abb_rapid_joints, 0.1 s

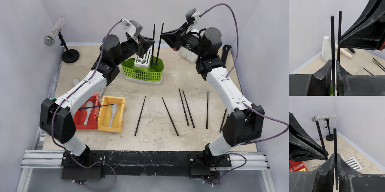R joints 13 90 81 19 -41 13, 432 -67 416, 55 83 12, 84 -54 -12, 5. L joints -31 94 82 18 20 -5, 419 -16 396, 62 -78 11, -79 -62 4, 5. Camera -152 11 975, 47 0 -88, 1 -100 0
T_ROB_R: MoveAbsJ [13.1,90.0,80.7,19.1,-41.5,13.2], vmax, fine, tool0;
T_ROB_R: g_MoveTo 4.8;
T_ROB_L: MoveAbsJ [-31.0,93.8,81.8,18.4,20.2,-4.8], vmax, fine, tool0;
T_ROB_L: g_MoveTo 5.4;

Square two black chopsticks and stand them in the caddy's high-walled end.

T_ROB_R: MoveAbsJ [10.5,98.5,87.1,22.4,-44.3,16.1], vmax, fine, tool0;
T_ROB_R: g_MoveTo 0.0;
T_ROB_L: MoveAbsJ [-30.6,102.7,91.3,14.3,19.1,-5.5], vmax, fine, tool0;
T_ROB_L: g_MoveTo 0.0;
